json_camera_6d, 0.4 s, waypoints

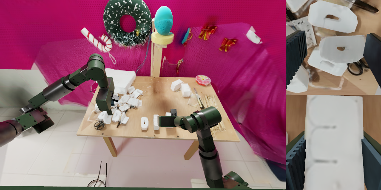R 146 133 656, 1 15 99, 100 0 -1, 37. L -169 72 654, 1 70 71, 0 71 -70, 56. Base. Head 0 46. Camera 608, 0 -70 -72
{"right": {"position": [0.146, 0.133, 0.656], "rotation": [0.006, -0.988, 0.152, 1.000, 0.005, -0.007], "gripper": 0.037}, "left": {"position": [-0.169, 0.072, 0.654], "rotation": [1.000, -0.004, -0.004, 0.000, 0.715, -0.699], "gripper": 0.056}, "base": [0.000, 0.000, 0.000], "head": [0.000, 0.799]}

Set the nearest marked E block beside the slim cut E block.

{"right": {"position": [0.148, 0.134, 0.657], "rotation": [0.002, -0.988, 0.152, 1.000, 0.000, -0.009], "gripper": 0.033}, "left": {"position": [-0.169, 0.072, 0.654], "rotation": [1.000, -0.005, -0.002, 0.002, 0.714, -0.700], "gripper": 0.056}, "base": [0.000, 0.000, 0.000], "head": [0.000, 0.798]}
